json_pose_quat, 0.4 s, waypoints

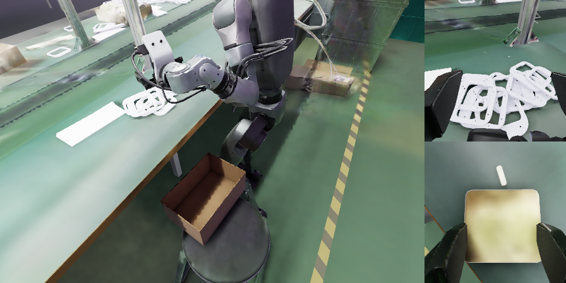R 99 -235 16, 24 36 -90, 83 -56 0, 54. L 153 285 142, 91 -33 -26, -33 -94 4, 82. Camera -294 632 424, 41 -54 -73, -82 -57 -4
{"right": {"position": [0.099, -0.235, 0.016], "rotation": [0.105, -0.861, -0.460, -0.193], "gripper": 0.054}, "left": {"position": [0.153, 0.285, 0.142], "rotation": [0.118, 0.783, -0.123, 0.598], "gripper": 0.082}}

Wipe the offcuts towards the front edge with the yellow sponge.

{"right": {"position": [0.138, -0.178, 0.017], "rotation": [0.104, -0.857, -0.465, -0.198], "gripper": 0.013}, "left": {"position": [0.152, 0.285, 0.142]}}
